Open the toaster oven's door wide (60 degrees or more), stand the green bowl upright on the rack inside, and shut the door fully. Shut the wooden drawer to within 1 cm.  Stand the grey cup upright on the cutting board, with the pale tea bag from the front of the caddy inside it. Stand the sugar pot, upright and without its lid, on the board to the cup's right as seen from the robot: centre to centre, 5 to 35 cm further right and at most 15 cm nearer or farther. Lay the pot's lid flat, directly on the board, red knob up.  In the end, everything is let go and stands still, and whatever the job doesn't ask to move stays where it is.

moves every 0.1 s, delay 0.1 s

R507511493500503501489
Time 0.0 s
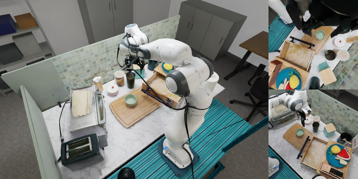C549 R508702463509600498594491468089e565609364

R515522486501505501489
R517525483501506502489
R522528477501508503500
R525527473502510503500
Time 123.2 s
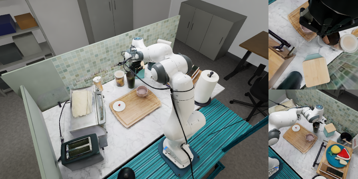C549 R506743498495600500600505493004e555627395

R500501498
R500501498
R500501498
R500501498
R500488498
R500474498
R498461491
R495449485
R491456473
R489468462
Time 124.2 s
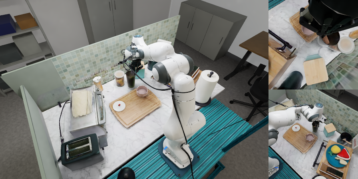C549 R505734495495600499600505494004e556624391

R489483456
R489493450
R489496450501503499496
R489496453502503499496
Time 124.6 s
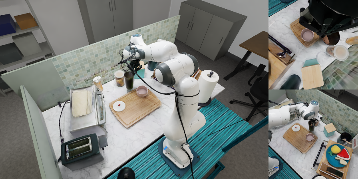C549 R502731482495600497600505496004e558618383

R491495453503503499496
R493493453503504500496
R495493454504504500496
R506493455504504500496
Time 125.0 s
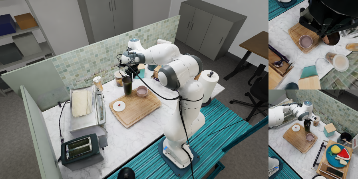C549 R499732468495600497600505496004e560614374

R514493458504503500496
R520493463503503500496
R517492473503503500496
R513498482503503500496
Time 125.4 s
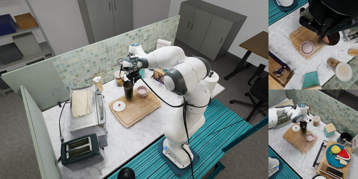C549 R503733456496600497600504496004e564610366

R509503490504503501496
R506507494504503501496
R505507496503503501496
R504504498503503501496
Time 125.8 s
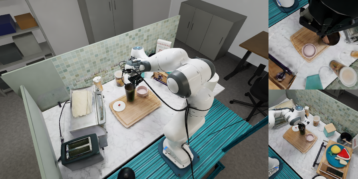C549 R506736452496600498600504496004e566609362

R503501499503503501496
R503499501503503501496
R503501500502503501496
R504503499502503500496
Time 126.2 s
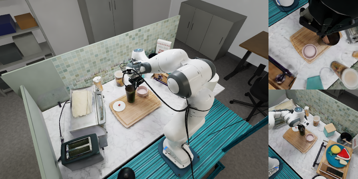C549 R507738451495600498600505496004e567609362

R504503499502503500496
R504503499502503500496
R503503500
R503503500
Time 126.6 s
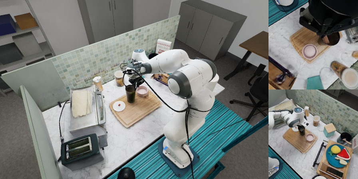C549 R507738451495600499600505496004e567609361

R503503500
R503503500
R503503500
R503502501
R503502501
R503502501501502500540
R503502501501502500540
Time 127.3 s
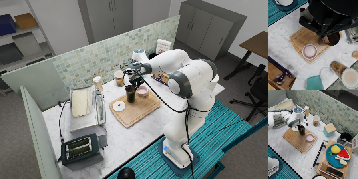C549 R507738451495600499600505496004e567609361

R503502501501502500540
R501500503501502500540
R499498504501502500539
R497496503501502500526
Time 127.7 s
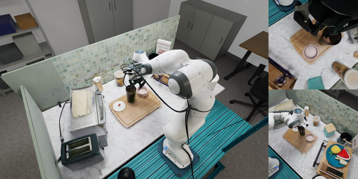C549 R509739450495600499600505495057e567609361

R496497502501501500513
R496497501
R498497501
R500497501
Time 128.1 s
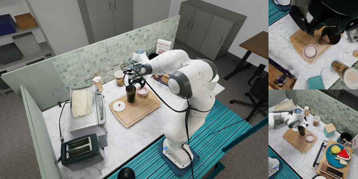C549 R508739450495600500600505494070e567609361

R501497502
R501498502
R501499501
hold
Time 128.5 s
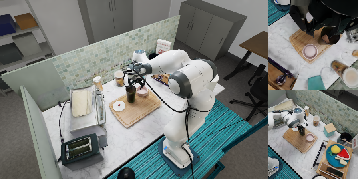C549 R508738451494600500600506493070e567609361

R502487499
R502473499
R505457497
R508446495
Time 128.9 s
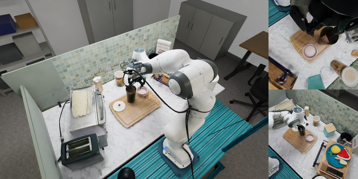C549 R507735451494600500600506494070e568608359

R516442489
R523442484
R529445481
R531448479
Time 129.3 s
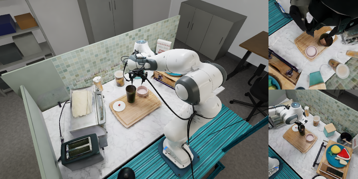C549 R512716447494600500600506493070e575607349

R524465485
R516482491
R509497497
R506506499
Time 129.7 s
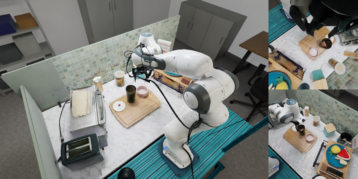C549 R516705444493600501599507492070e580607342

R506509500
R505508500
R504507501
R502504502
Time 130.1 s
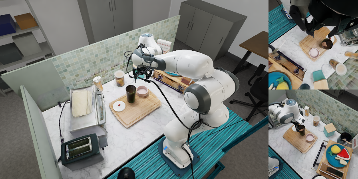C549 R517706443495600500600505492070e580607341

R500502503
R499501503
R498501503
R498500503
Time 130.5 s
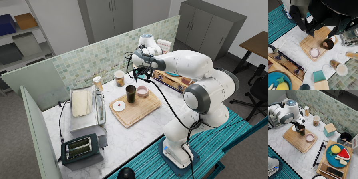C549 R518707443495600500600505493070e579607341

R498500503
R499500502
hold
hold
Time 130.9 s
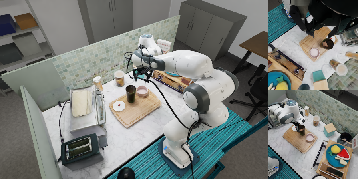C549 R518707444495600500600505494070e579607342

hold
hold
hold
hold
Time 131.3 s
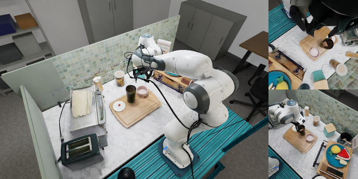C549 R518707444495600500600505494070e579607342

hold
hold
hold
hold
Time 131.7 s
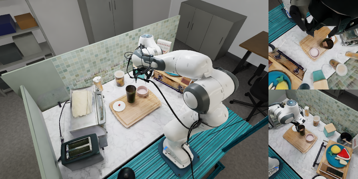C549 R518707444495600500600505494070e579607342

hold
hold
hold
hold
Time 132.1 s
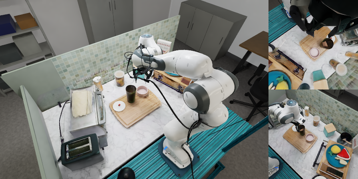C549 R518707444495600500600505494070e579607342

done
